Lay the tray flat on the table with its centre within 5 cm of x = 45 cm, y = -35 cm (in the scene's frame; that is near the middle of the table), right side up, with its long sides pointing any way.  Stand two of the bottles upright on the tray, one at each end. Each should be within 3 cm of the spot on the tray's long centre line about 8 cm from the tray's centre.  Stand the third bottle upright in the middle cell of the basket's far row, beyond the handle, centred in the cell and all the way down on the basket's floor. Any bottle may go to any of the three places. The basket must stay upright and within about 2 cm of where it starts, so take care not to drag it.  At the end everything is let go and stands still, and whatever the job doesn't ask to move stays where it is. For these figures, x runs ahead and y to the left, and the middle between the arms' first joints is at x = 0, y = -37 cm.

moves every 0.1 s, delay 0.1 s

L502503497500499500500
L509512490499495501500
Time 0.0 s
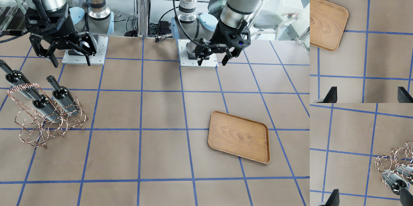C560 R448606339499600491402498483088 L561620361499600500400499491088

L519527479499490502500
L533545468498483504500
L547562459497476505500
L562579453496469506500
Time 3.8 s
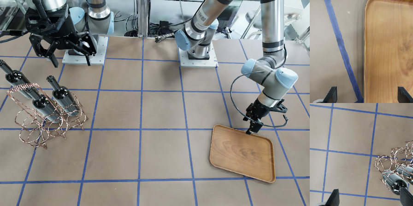C560 R448606339499600491402498483088 L630700333492595470476469408088

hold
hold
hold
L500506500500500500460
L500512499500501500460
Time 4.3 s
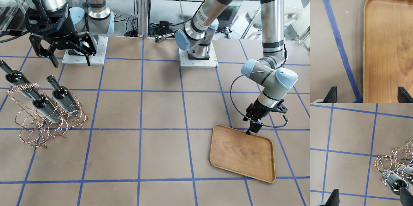C560 R448606339499600491402498483088 L629700333492595470475469408088

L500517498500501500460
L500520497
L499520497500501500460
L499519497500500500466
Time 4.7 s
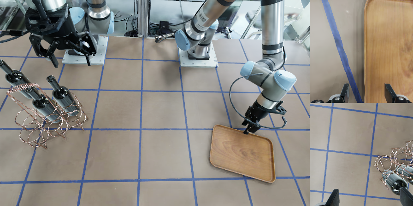C560 R448606339499600491402498483088 L630703332492595470475469408047

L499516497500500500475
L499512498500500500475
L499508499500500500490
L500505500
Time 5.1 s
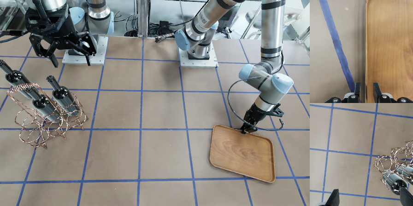C560 R448606339499600491402498483088 L629707331492595470475469408022

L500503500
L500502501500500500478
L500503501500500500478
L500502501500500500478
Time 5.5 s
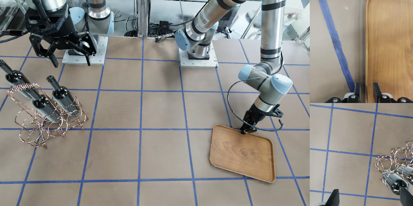C560 R448606339499600491402498483088 L629707331492595470475469408021

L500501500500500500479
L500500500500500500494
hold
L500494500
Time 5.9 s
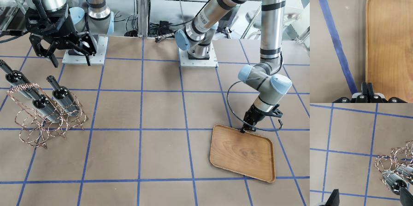C560 R448606339499600491402498483088 L629708331492595470475469408003

L500488500
L500482500
L500477500
L501474499
L501476498
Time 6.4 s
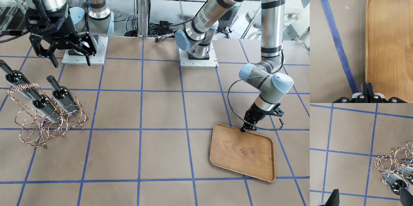C560 R448606339499600491402498483088 L629704332492595471475469408003

L501482498
L501487498
L501491498
L501494498
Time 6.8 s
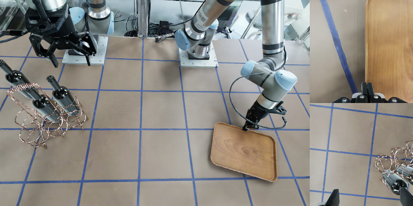C560 R448606339499600491402498483088 L629701332492595471475469408003

L501495498
L501496499
L501498499
hold
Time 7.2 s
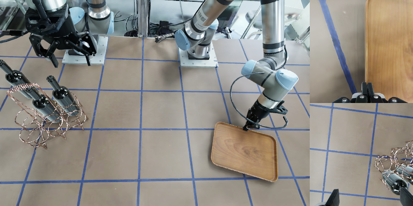C560 R448606339499600491402498483088 L629700331492595470475469408003

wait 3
L488501499500504500497
L454502497501515500497
L405503499501531500497
L351504507502549500497
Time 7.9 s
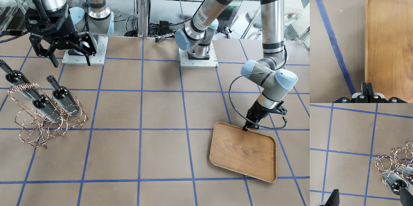C560 R448606339499600491402498483088 L624700330490595471468469410003

L369504509502543500497
L339504524501555500497
L380503522501541500497
L354504540500552500497
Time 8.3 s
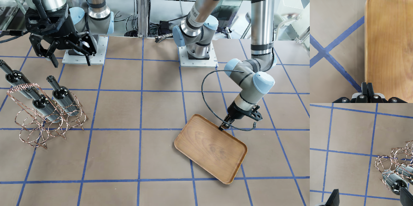C560 R448606339499600491402498483088 L589700332480595478435470430003

L389503535500539500497
L368503553500549501497
L401502544500537501497
L389503558500544501497
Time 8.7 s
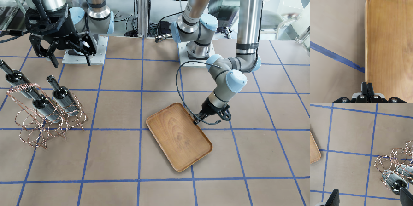C560 R448606339499600491402498483088 L559701341473595487414470458003

L394503564500544501497
L408502560500539501497
L434502546500528501497
L459501531500517501497
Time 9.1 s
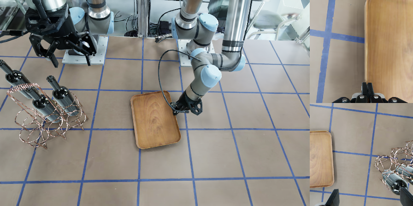C560 R448606339499600491402498483088 L535701354470595496405470489003

L479501518500509501497
L489501510501505500497
L495501506
L497501504
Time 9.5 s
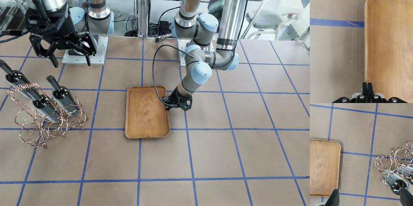C560 R448606339499600491402498483088 L530702358469595499405469496003

L499500502
hold
hold
hold
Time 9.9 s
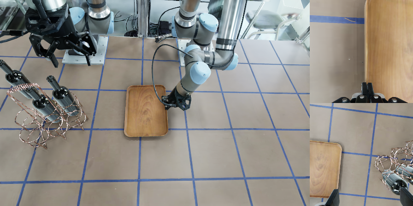C560 R448606339499600491402498483088 L530702359469595500405469497003

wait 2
L501506499
L501511499
L501516499
L500518501
L500515501
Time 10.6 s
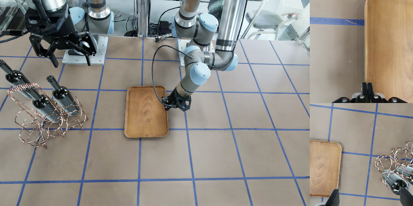C560 R448606339499600491402498483088 L530704358469595499405469497003

L500512502
L500509502
L500507502
L500506502
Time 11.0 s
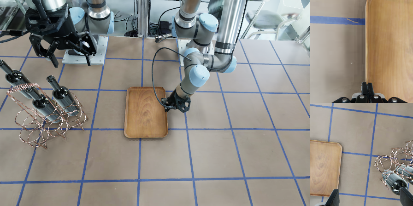C560 R448606339499600491402498483088 L530706358469595499405469497003

L500506502
L500506502500499500525
L500506502500499500525
L500505502500499500525
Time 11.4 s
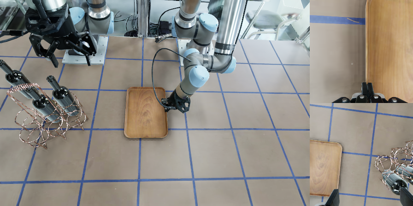C560 R448606339499600491402498483088 L530707358469595499405469497003

L500504502500500500525
L500498502501500500540
L500491502501500500536
L500485502501500500536
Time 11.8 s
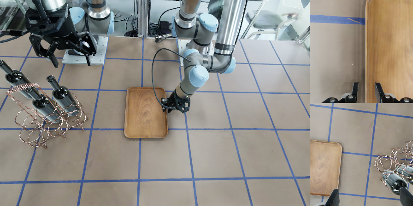C560 R448606339499600491402498483088 L530707359469595499405469496029

L500479501500500500535
L500476500500500500519
L500479500
L500484500
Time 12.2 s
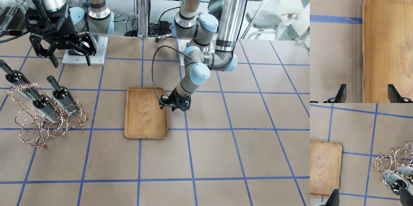C560 R448606339499600491402498483088 L530702359469595499405469496064

L500490500
L500494500
L500497500
hold
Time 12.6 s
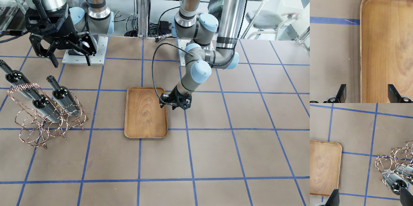C560 R448606339499600491402498483088 L530700359469595499405469496064

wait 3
L508496502
L528487508499500497500
L557475520498500492500
L586465538497499488500
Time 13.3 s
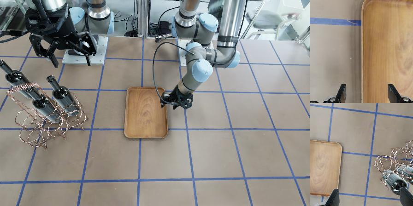C560 R448606339499600491402498483088 L534698360471596498404471497064

L608459558497499483500
L589468552498499486500
L593470566500500484500
L589476577502500484500
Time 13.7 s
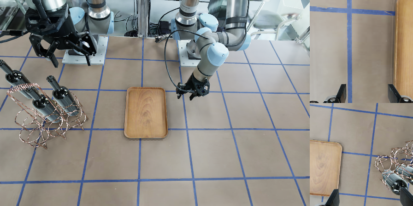C560 R448606339499600491402498483088 L557688371483598496402483496064

L587480585503500484500
L576486585504500485500
L557492570504500488500
L536497549503500492500
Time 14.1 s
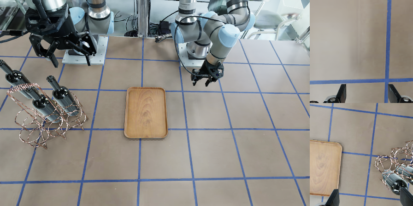C560 R448606339499600491402498483088 L577683390496600498400496496064

L520500530502500495500
L510501516
L504502508
L502502504
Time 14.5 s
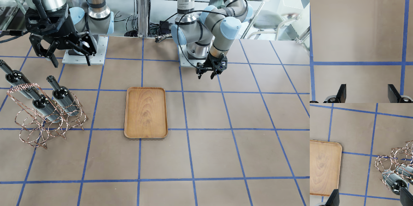C560 R448606339499600491402498483088 L582683397500600499400500496064

L501502503
L500501502
hold
hold
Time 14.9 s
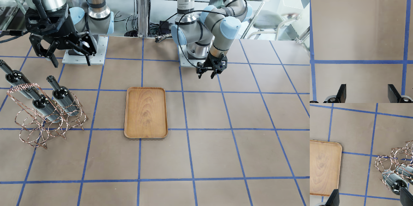C560 R448606339499600491402498483088 L582683398500600500400500496064

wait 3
R495502499
R483506498501499502500
R463513497502497504500
R439521496504495506500
R414529498506493509500
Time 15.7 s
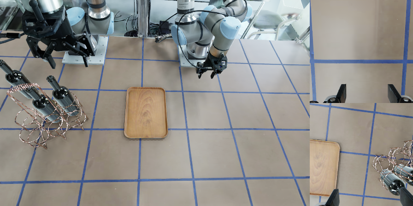C560 R443608338497600492402496481088 L582683398500600500400500496064

R392537503508492510500
R374544512510490511500
R399535512509492509500
R391538522511491509500
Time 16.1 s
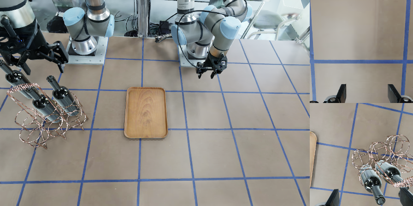C560 R417617338489599498404489474088 L582683398500600500400500496064

R384540532513490508500
R408532528511492506500
R398536539513491505500
R394539550515490504500
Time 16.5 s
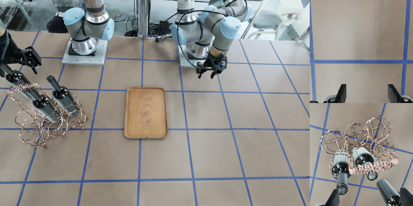C560 R392625344483598507407486466088 L582683398500600500400500496064

R387542563518489503500
R412534554514491502500
R415533561515491501500
R422532564515492500500
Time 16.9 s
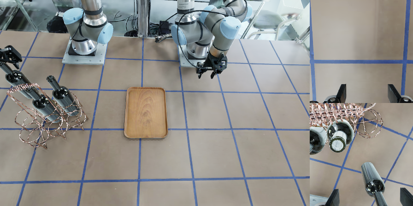C560 R368634357479596518411489457088 L582683398500600500400500496064

R426531568516492499500
R433529568515492498500
R446525560513493497500
R461519547510495497500
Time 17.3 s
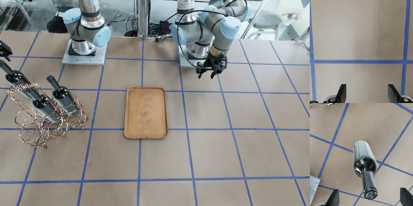C560 R350642373478593528414495450088 L582683398500600500400500496064

R476512531507497498500
R486507518504498499500
R493503509
R497501505
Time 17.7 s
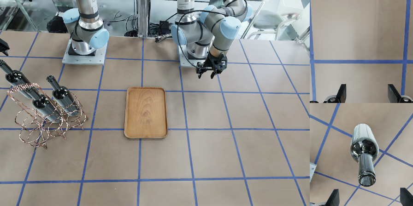C560 R345645380479592533415500447088 L582683398500600500400500496064

R498500502
hold
hold
hold
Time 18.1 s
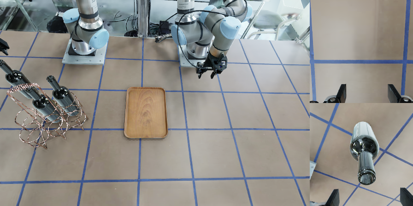C560 R344645380479592533415500447088 L582683398500600500400500496064

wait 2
R501506499500500500468
R502512498500500500468
R503518498500500500468
R504522497
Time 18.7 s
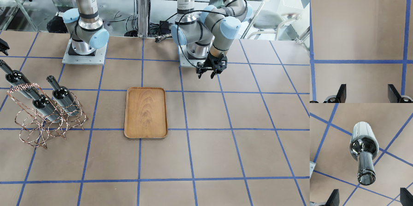C560 R344646380479592533415500447075 L582683398500600500400500496064

R504523497500500499482
R504522497
R503521497
R503519497
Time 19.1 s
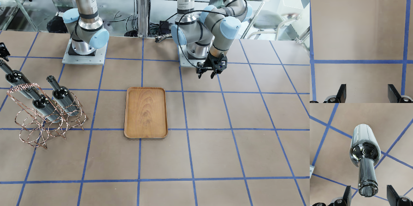C560 R345651379479592533415500447056 L582683398500600500400500496064

R503515497
R502510498
R502507498
R501504499
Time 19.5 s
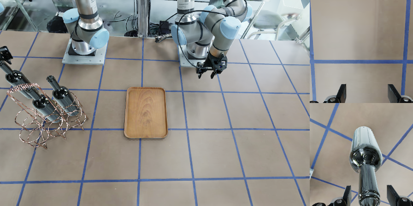C560 R345654379479592533415500447056 L582683398500600500400500496064

R501503499
R501502499500500500460
R501502499500500500460
R501502500500500500460
